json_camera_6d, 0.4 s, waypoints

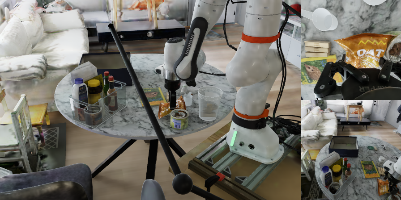R 102 34 1397, 0 83 55, 1 55 -83, 88. Camera 751, -1 -87 -49
{"arm": {"position": [0.102, 0.034, 1.397], "rotation": [1.000, -0.011, 0.007, 0.012, 0.552, -0.834], "gripper": 0.088}}

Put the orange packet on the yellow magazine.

{"arm": {"position": [0.104, 0.040, 1.403], "rotation": [1.000, 0.003, -0.016, -0.015, 0.549, -0.836], "gripper": 0.088}}
